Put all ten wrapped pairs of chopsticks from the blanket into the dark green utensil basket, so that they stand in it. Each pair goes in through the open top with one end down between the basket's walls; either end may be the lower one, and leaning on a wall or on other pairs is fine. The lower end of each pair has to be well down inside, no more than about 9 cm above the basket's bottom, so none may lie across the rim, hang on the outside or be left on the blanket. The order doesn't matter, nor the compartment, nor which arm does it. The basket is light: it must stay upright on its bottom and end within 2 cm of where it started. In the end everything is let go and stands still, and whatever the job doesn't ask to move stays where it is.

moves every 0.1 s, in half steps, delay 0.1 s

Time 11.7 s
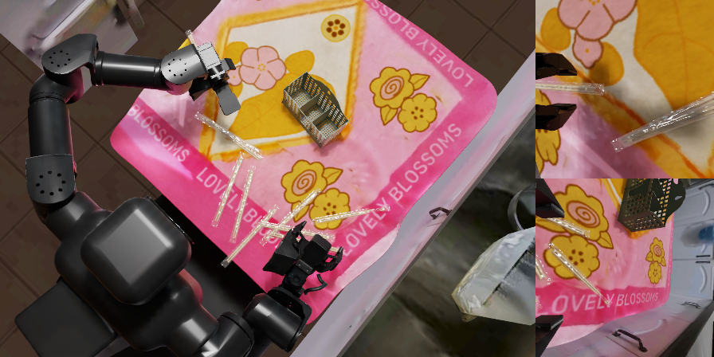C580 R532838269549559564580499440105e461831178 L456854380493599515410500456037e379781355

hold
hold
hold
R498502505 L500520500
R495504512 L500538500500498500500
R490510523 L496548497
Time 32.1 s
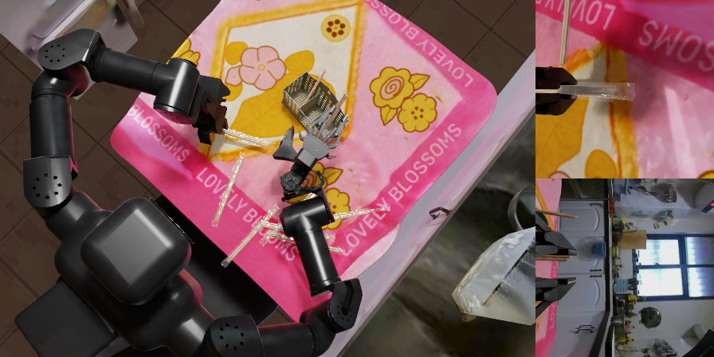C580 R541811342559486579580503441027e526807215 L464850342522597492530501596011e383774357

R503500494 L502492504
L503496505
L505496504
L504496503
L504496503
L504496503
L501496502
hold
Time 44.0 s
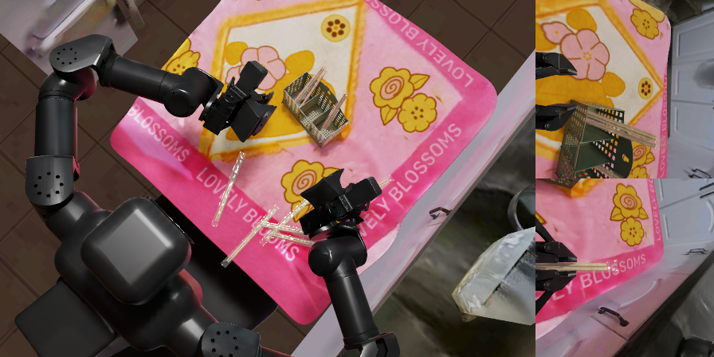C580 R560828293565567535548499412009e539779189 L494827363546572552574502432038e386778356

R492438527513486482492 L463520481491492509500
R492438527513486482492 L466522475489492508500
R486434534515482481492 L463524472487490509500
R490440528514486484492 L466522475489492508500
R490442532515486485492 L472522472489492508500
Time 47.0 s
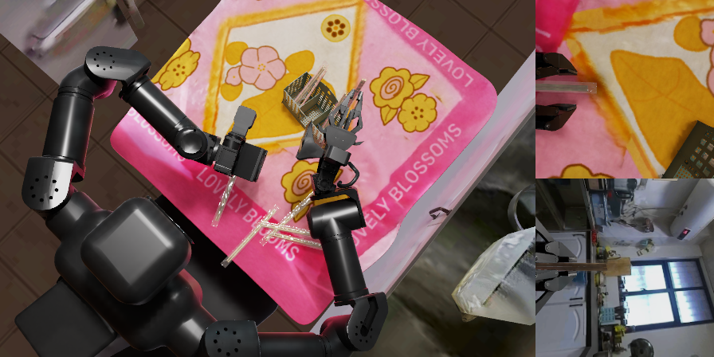C580 R547781344538479590592507462009e536792209 L475855321507598516593500463038e401776355

R500494509
R503496505 Le513470502
R503496501 Le513472502
R501496502
R501494502
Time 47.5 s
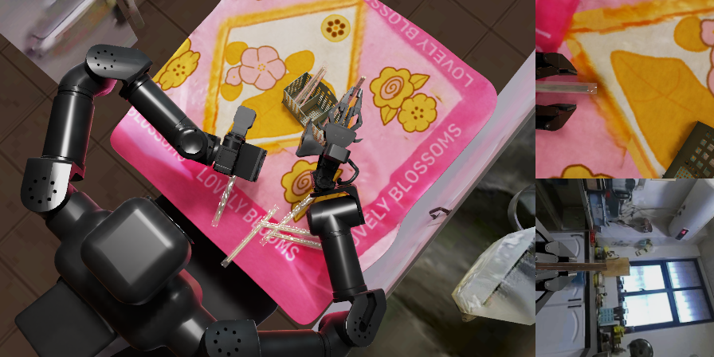C580 R547781346538478590592508463009e535793211 L475855321506598516593500463038e402773355

R501494502
R502496499
hold
hold
hold
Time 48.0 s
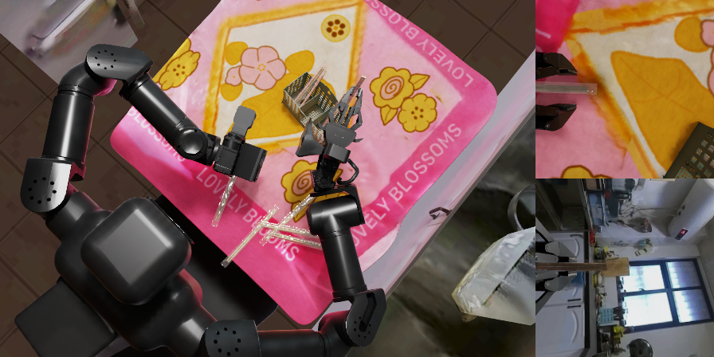C580 R547781346538477590592508463009e535793212 L474855321506599516593500463038e402773355

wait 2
R497522499 L500512500
R495548496 L501524497
R491578496 L497530499
R488588495 L498530501
R488584495 L499528503e512496498
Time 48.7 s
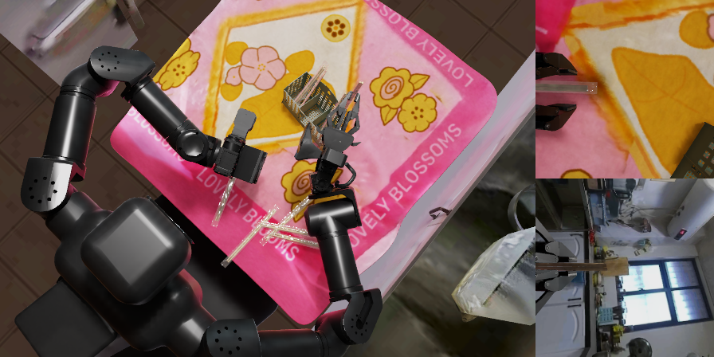C580 R546787345538476589592507462009e533796212 L475858320507599516593500463038e403774355

R490584494 L498524501e514494497
R490586494e470546498 L498520505
R491578496e470544498 L500516504
R494564494 L499514503
R497550495 L500512500
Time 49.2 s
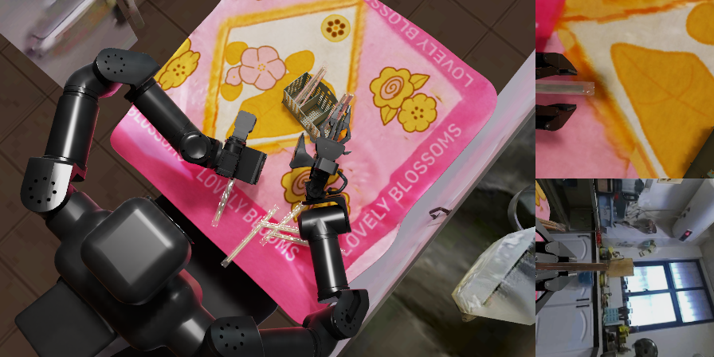C580 R544806344538477589592507463009e527806212 L475864320506599516593500463038e405774354

R496530497498500501520 L500506500500500500463
R497516499498498501520 L498502501500500500463
R498506501500498500516 L498502501500500500474
R500506500498500501505 L498504501500500500492
R498506501 L498504501500500500492
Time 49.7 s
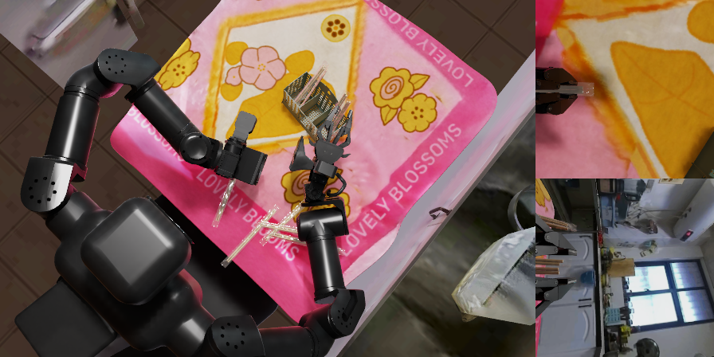C580 R544810343538477590593507463027e525808212 L475864320507598516593500463010e405775354

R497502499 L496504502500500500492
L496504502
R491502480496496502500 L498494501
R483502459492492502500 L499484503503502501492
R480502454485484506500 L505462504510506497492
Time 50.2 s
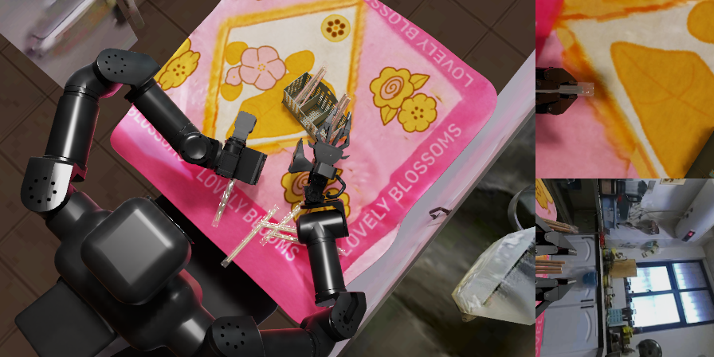C580 R543811341537479591593508464027e527806209 L475864320507598516593500462010e405774354

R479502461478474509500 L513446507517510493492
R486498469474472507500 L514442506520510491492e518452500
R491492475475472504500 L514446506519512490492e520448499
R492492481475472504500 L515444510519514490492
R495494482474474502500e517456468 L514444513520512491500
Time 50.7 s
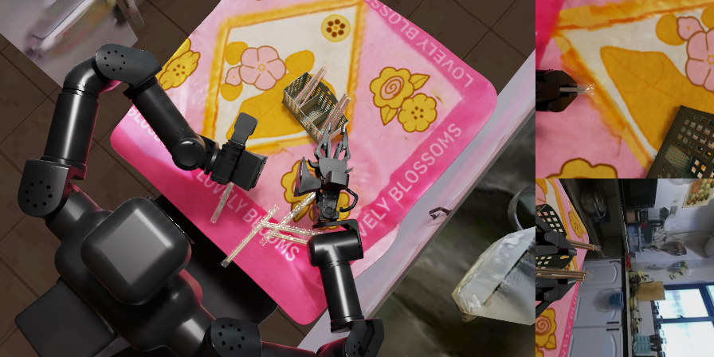C580 R538813333516502599598509484027e534795195 L477852322514594530589500455003e408766354

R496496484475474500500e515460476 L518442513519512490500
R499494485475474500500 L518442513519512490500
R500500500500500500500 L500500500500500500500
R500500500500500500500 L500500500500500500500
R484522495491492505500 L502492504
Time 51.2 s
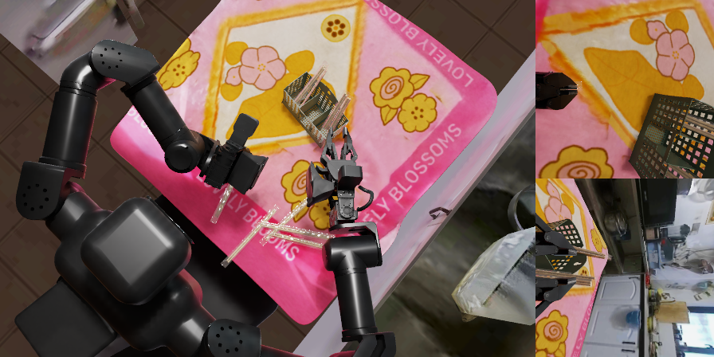C580 R537813330501516599600509498027e537787191 L479844324521590538586501449000e409759354

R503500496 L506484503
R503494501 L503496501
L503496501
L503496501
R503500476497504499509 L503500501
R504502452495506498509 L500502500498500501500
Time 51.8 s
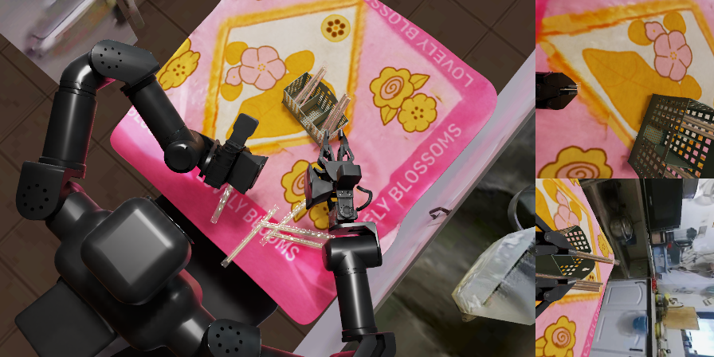C580 R537815329499519598600510499028e536787190 L480843325522589540586502449000e409758354

R506514434488516499507 L499506498495498503500
R505522427482526500500 L499508498493496504500e507482496
R497518447485518501500 L502506499494498501500e511476494
R494516455483518502500 L501506502496498502500
R501520450480528504500 L496510500493496504500
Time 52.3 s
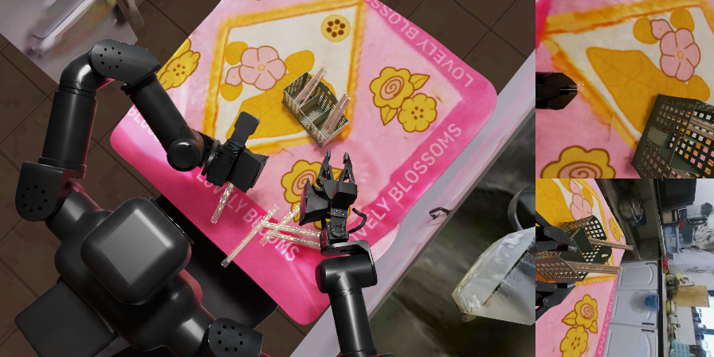C580 R539818315515530594598509482036e536781179 L479844324520591536587501450000e410756354

R498520449480532504500 L496514497491496505514
R497518452480532504500 L499512498491496505512e500498500
R496520454479530507500 L501514497490496503524e500498500
R498518458481530508500 L499512498492498502517
R501516459481532508500 L497514499491496505521
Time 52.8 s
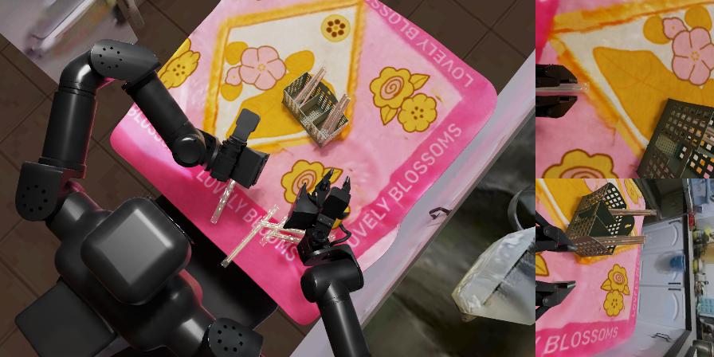C580 R541824302540549578587506452036e535779176 L479847323515594529588500453020e409757354

R498518458482532509500 L496516497489496506513
R495520460483532511500e498522508 L501514497490496503508
R497522461486532512500e497526511 L499516498490496503500
R496526459487532514500 L499516498490496503500e487528505
R498526458485534515500 L499514498491496505500e485532506
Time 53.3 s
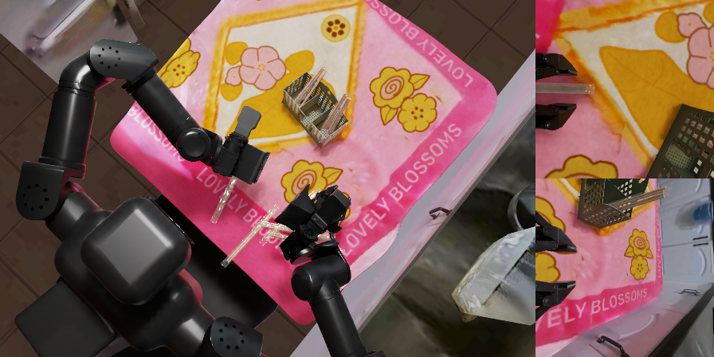C580 R542829292554562557570504429036e535782178 L478851323511597522589500455036e408759354

R498526458486534516500 L498514496491496505500
R499526460490532515500 L501514497492496502500
R500528457490534515500 L502510499
R498532458489534517500
R499532460491534518500 Le490516503
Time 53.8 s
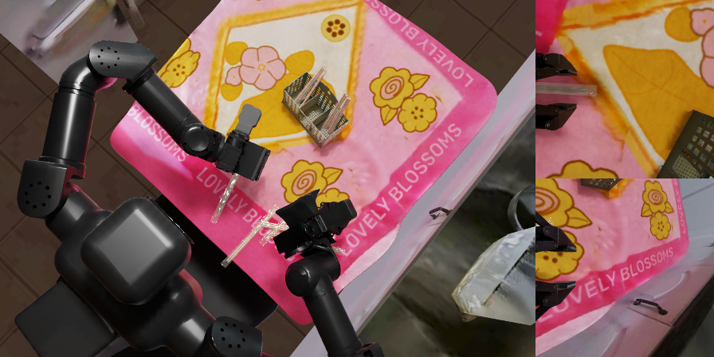C580 R543836279559576527541501409036e535785181 L477854322508598516590500457036e406764355

R502530461494536519500 Le489518501
R505526459495534516500
R509520461494534514500
R505524463495534516500e515462524
R507522467499534514500
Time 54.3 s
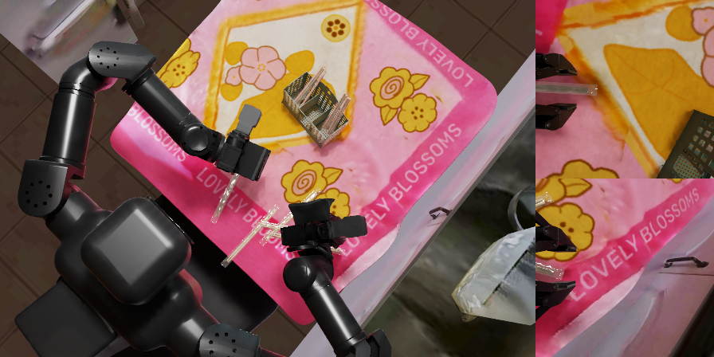C580 R542844268549587505509501400036e539777185 L477855322508598516591500458036e405766355

R506524468500534513500
R501524472501530515500
R499520480499520512500
R501516486501514506500e503490505
R501516486500512504500e505486504
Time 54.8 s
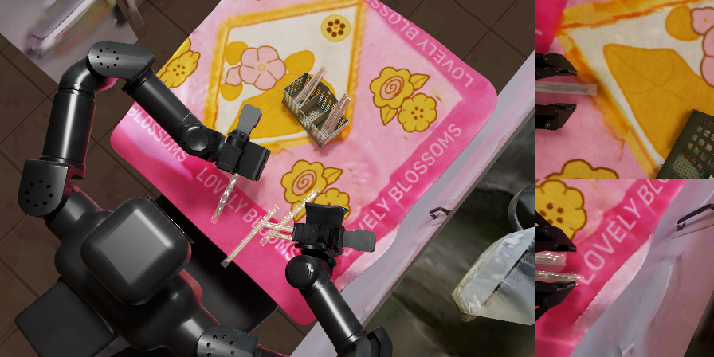C580 R543849261539592494484501401036e539776187 L477854322508598516591500458036e405766355

R502512487500508504500
R501508493502506504500
R502508490501506502500
R502510490501506502500
R501512488500506504500e505484504
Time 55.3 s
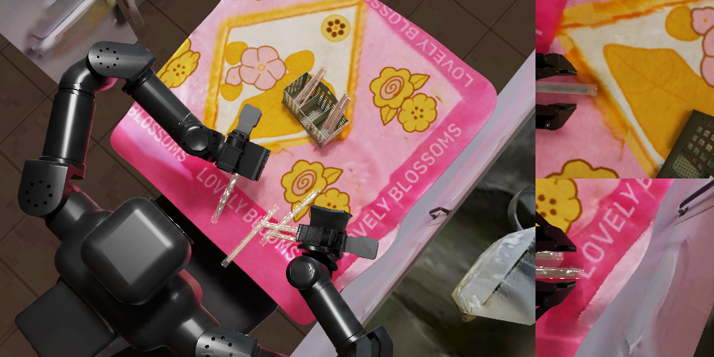C580 R543852259536593493477501403036e540774187 L477854322508598516591500458036e405766355

R500510491500506504500e506480508
R504500498
hold
hold
hold
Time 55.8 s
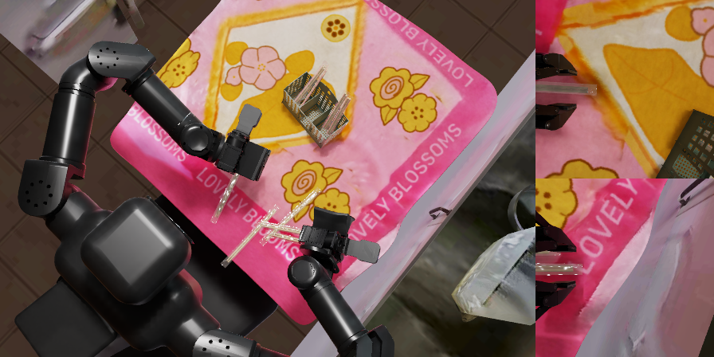C580 R544853257533594491474500404036e540772187 L477854322508598516591500458036e405767355

L500520500500502500500
L500542500
L499550498499504503500
L498544496
L500530500e501524497
L497522499e496522497
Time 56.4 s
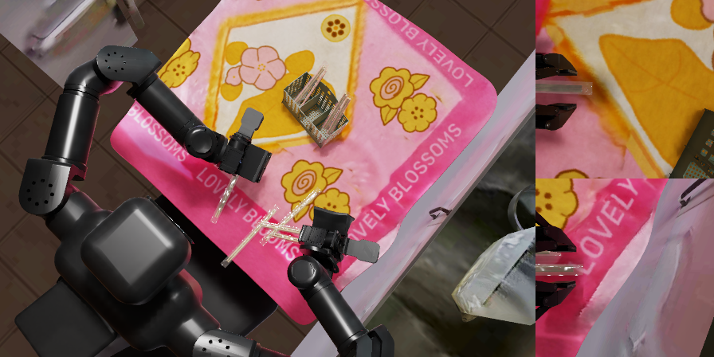C580 R544854257533594491474500403036e540772187 L478863322508598516590500456036e407770354

L499510498500500500464
L502502499500500500464
L501502497499500498475
L499502498500500500492
L498502496500500500492
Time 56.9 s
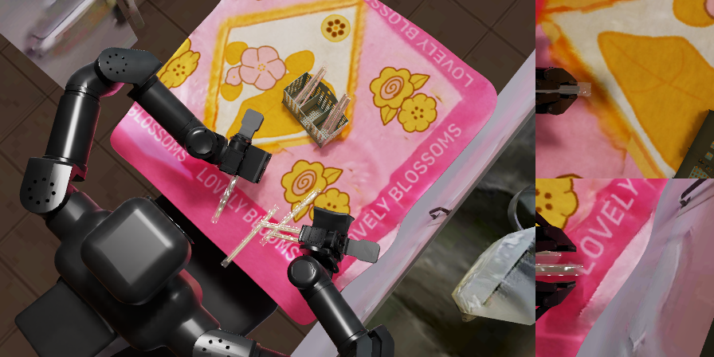C580 R544854257533594491474500403036e540772187 L478864322508598516590500456010e407772354

L496502497498500501492
L500480500504504498492
L504460503509506495492
L512432510519510490492
L515420512528514485492
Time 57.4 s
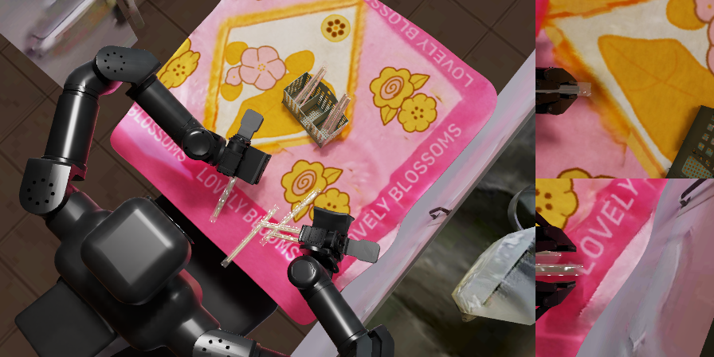C580 R544854257533594491474500403036e540772187 L478859323511597520588500453010e406770354

L519412515529518482492
L518412517529518482492
L522408525528516481492
L523410526528516481492
L526408532528516481492e486436499
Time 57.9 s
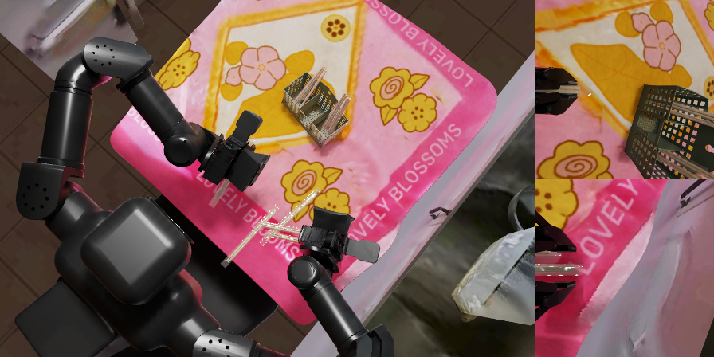C580 R544854257533594491474500403036e540772187 L484838328530586541581500441010e405758355

L528408532527516479492e482434496
L533406537526516477492
L533410537525516478492
L538410541524516476492
L540412542525516475492
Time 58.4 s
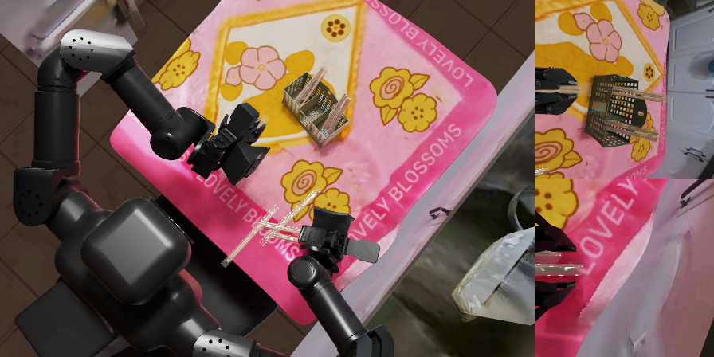C580 R544854257533594491474500403036e540772187 L492815336552567553571500430010e400745355

L542418546523516474492
L543422547522516473492
L546428553522514473492
L547434550520514474492
L549440553519512472492e481522508
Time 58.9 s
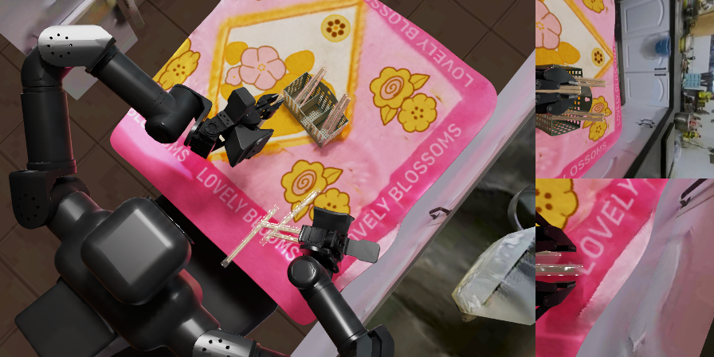C580 R544854257533594491474500403036e540772187 L504796347574541554559499419010e392741355

L550444555518512470492e487532509
L550458553515512472492
L549464549513512473492
L532478535509506482492
L528490531508506485492
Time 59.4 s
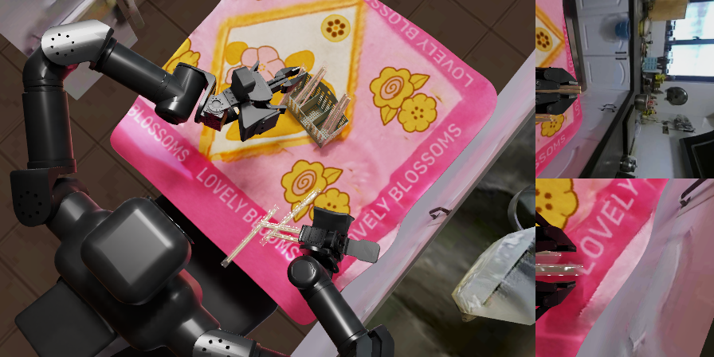C580 R544854257533594491474500403036e540772187 L516784357586515548549498413010e391747356

L530488527509508482492
L526494532508504485492e511536503
L522496525505504488492e508534502
L515494515502504492492
L511492512
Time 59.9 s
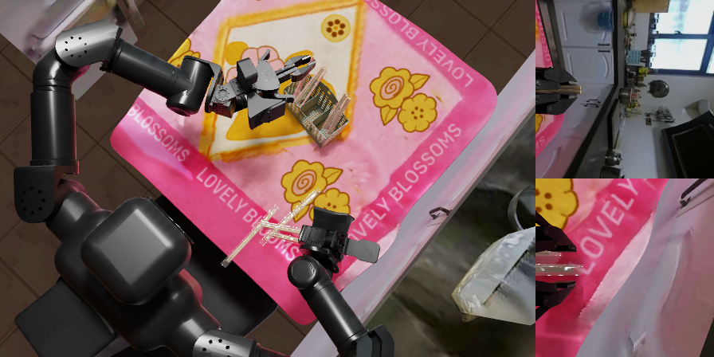C580 R544854257533594491474500403036e540772187 L522782364590501543543497410010e394754357

L514494509500502496492
L515494510
L510496511503500496492
L511494508
L511496508500502496492
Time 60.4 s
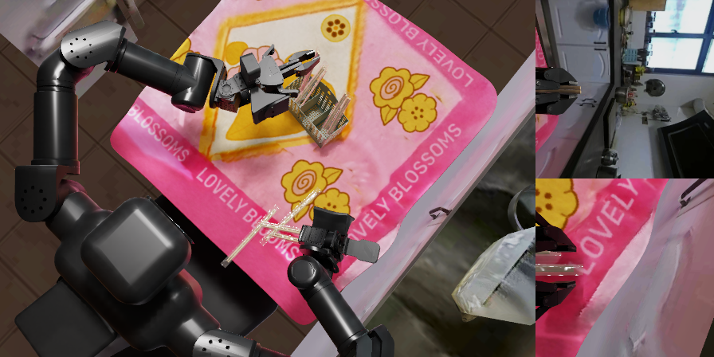C580 R544854257533594491474500403036e540772187 L525782367591498542542497409010e396755357

L512494510
L506494508
L505494502
L502494499
L502494499
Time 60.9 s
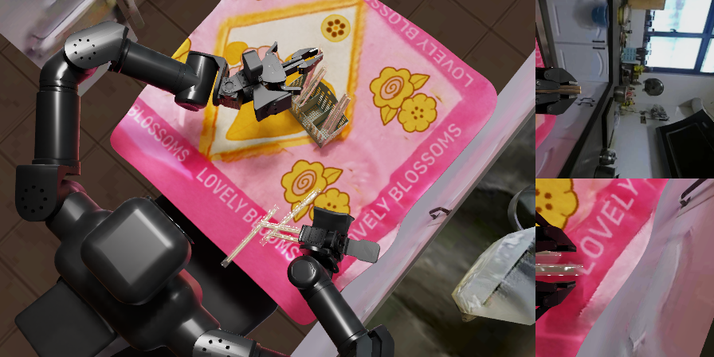C580 R544854257533594491474500403036e540772188 L527782368591497542541496409010e397757357

L502494499
L502494499
L502496499
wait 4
R496516497 L497524499
R494532497 L495548496
R494538494 L493574495
R499534494 L491582496
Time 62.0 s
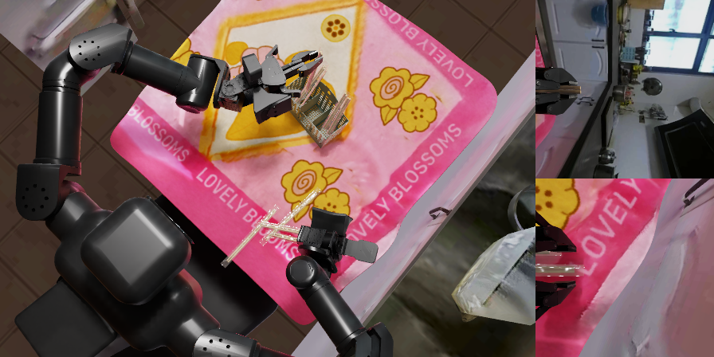C580 R543857257533594492474501403036e540773189 L527786367591495541541496409010e398760357

R500528496 L489580497e504556498
R500526496e505498518 L488580495e503560496
R501524497e505494518 L489578497
R504514498 L492566498
R504510498 L494556497
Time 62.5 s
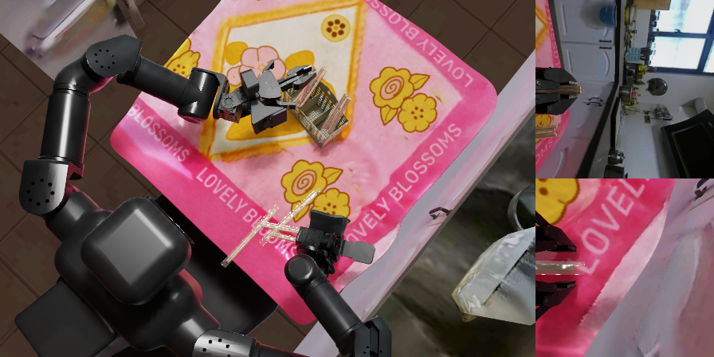C580 R542863257533594492474501403036e540775191 L525804366591496541541496409010e400771356

R504510498 L493548499
R501508497500502500464 L496530500503500501520
R501504497500500500464 L497514499503500501520
R501502497500500500475 L498504501500500500516
R501502497498500501492e501494506 L499506498500500500505
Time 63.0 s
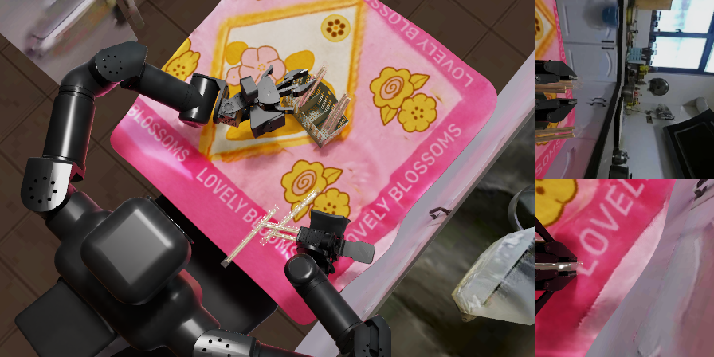C580 R543864257533594492474501403009e540775192 L524811366591495541541497409024e401776355

R501502497498500501492e501494506 L499506498
R501502497499500498492 L499504498
hold
R501482502498496496492 L477498494497500506500
R501464506496490493492 L458490488495500512500
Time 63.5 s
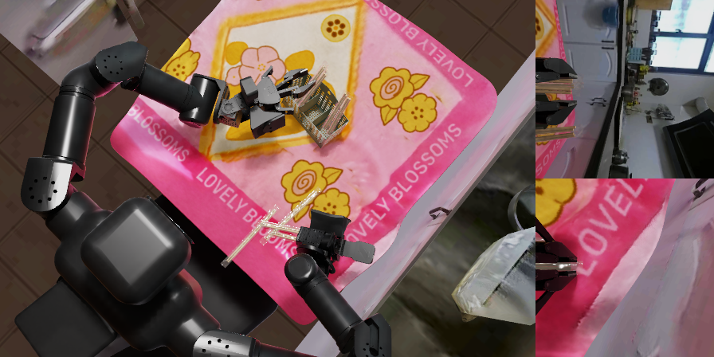C580 R543864257534594492474501403009e541774193 L523812365591496541541497409028e399775355

R505452518498484488492 L440482493495500512500
R508452523496482484492 L434480494494502510500e415476511
R507456521496482484492e508464528 L432486500495500512500e412482506
R504470516499486489492e506466524 L458484497497502506500
R505472513500488491492 L468484499497502504508
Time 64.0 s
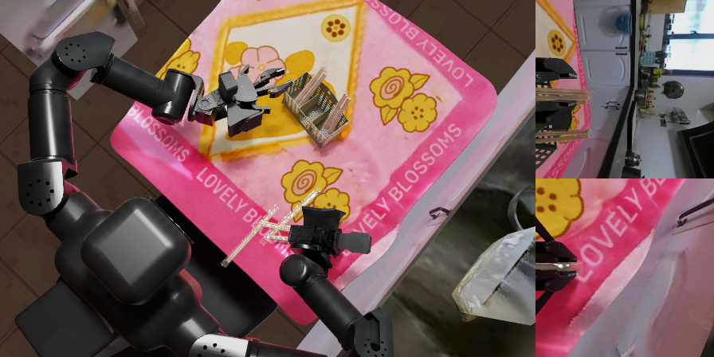C580 R544855260545589493487499401009e542769196 L508810365591508542542497409028e383769357

R506474515500490491492 L465490507497500504508
R503476514500490491492 L466494509497500504506
R501480511499492494492e504468525 L473496505497500504500
R500484509500494496492e503464528 L478496505
R505482509499494494492 L484496504499500503500
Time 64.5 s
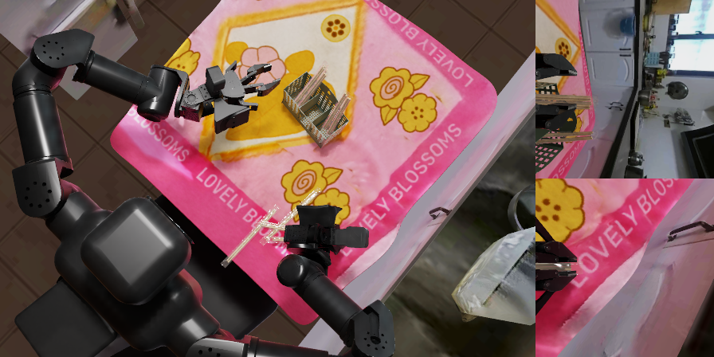C580 R544850263551586497495499400009e543764199 L501808366590511541542497409036e374766357

R504486507500496496492 L486498503
R501488506501496497492 L488496502499502503500
R501490506501496497492e501470522 L488498502
R503490505498496496492e500466530 L487496505
R505486504497496495492 L490498503
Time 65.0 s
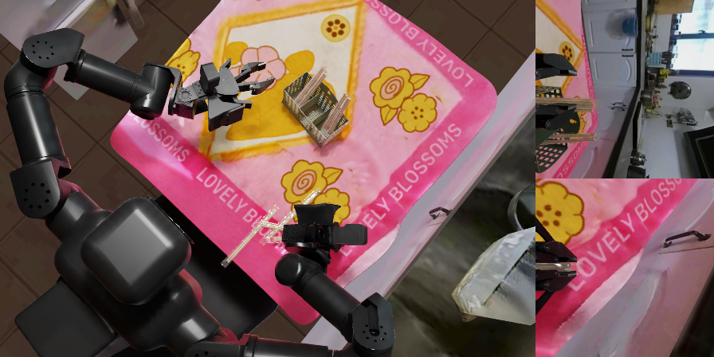C580 R545848264553585499498499400009e543759202 L497807367590514540541497409036e370765356

R504490503 L494500501
R501496502
hold
hold
hold
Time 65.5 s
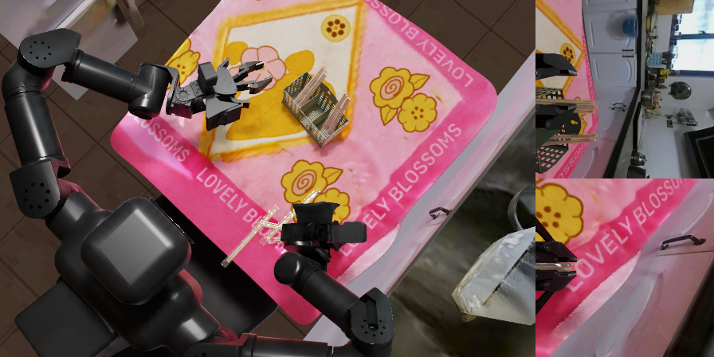C580 R545847265555584499500499400009e543757205 L496807368590514540541497409036e368765356

hold
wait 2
R502482508501492493492 L473498512497500504500
R505462518501484486492 L445496525496500509500
R506452524501480484492 L432494534496498509500
R504470516500488491492e494458523 L461492516
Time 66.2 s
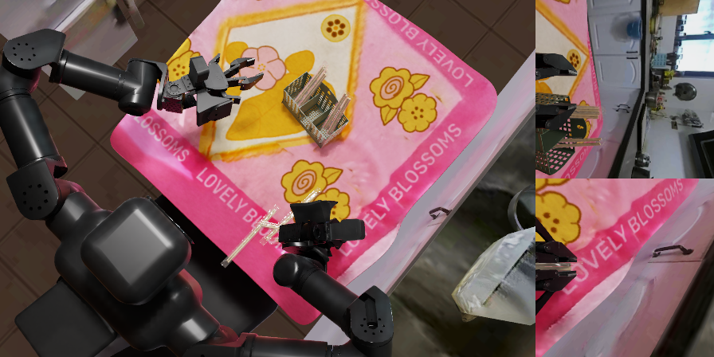C580 R546842267560580503506499400009e543753206 L489807371590518540541497409036e361764353

R503462523502484487492e491448534 L469496514497498504500
R504444534502476478492 L463498515497500504500
R504452529502482483492 L468498517
R503456528503482485492 L488500507
R501446536504476482492
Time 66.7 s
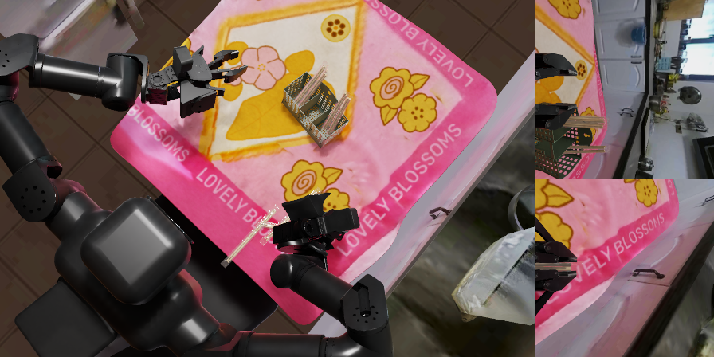C580 R546832273568572514521499402009e540743212 L480806375589521540542497409036e350764349

R500454530503482485492e483450527
R502454533505482484492e479450529
R501446540506476481492
R500454534506480486492
R499454532508482485492
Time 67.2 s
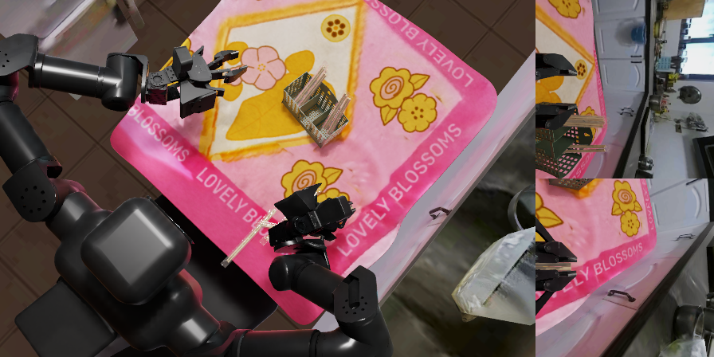C580 R546820282573561530539499408009e537733216 L480806375589521540542497409036e350764349

R497448542509476482492
R498458535509482486492
R499456537509482486492
R497450545512478485492
R499456537510482485492
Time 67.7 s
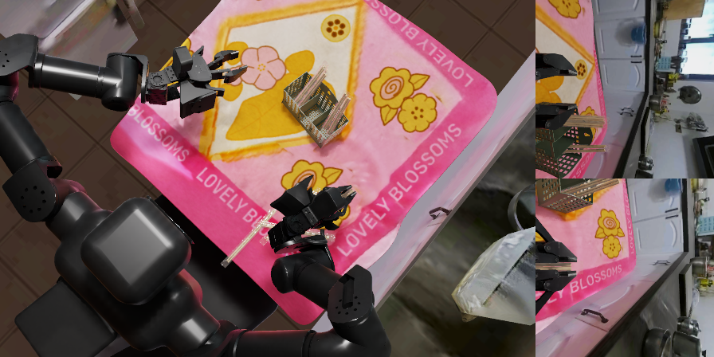C580 R545809292573548548555500416009e534727216 L480806375589521540542497409036e350764349

R502460538511482487492e503500480
R498452548513476486492e507506474
R502460538512484489492
R501460540514484488492
R498456551516478487492
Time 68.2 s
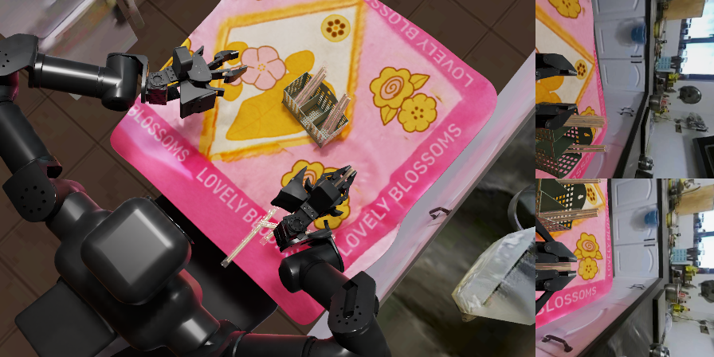C580 R544798302568534565569501427009e534726213 L480806375589521540542497409036e350764349

R500468538512484489492e511518478
R500468538515484490492e515526476
R499462550519478490492
R502472538512484493492
R503476539514484493492
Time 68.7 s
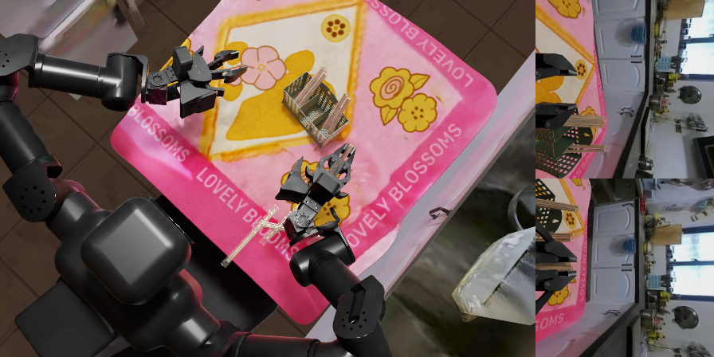C580 R543789314557518580581503442009e536729211 L480806375589521540542497409036e350764349

R498468556520476491492e514534504
R502480538514484493492e512530501
R506484537515486494492
R501478554521478493492
R505476565526474493492
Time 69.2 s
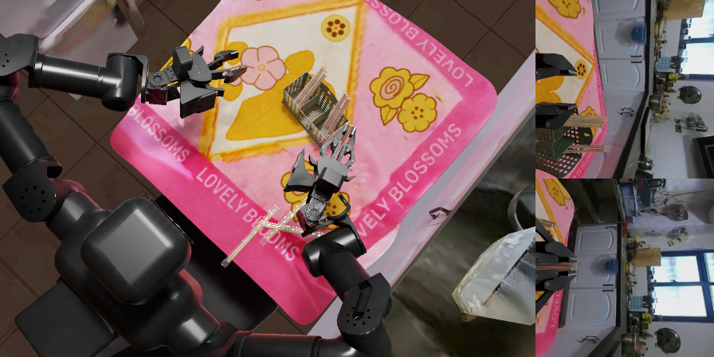C580 R542782325543502590590505457009e538735213 L480806375589521540542497409036e350764349

R506484562525474496492
R506496537514486497492
R508502532512490498492
R502498538515486499492e507550521
R506500537515488499492e504554520
